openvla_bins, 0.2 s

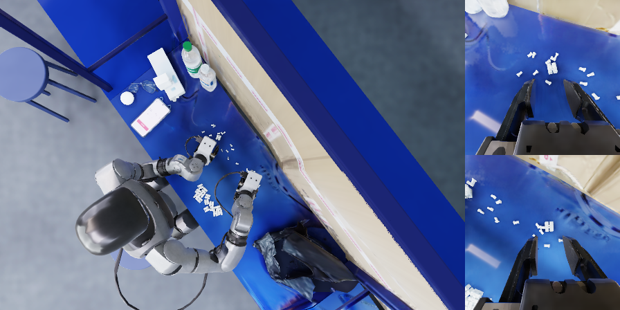R 68 95 953, 21 -46 86, 92 39 -1, 38. L -81 -44 974, 33 -58 74, 87 49 0, 44. Camera 1003, 0 -5 -100

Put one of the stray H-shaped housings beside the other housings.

128 128 128 128 128 128 117 128 128 128 128 128 128 136
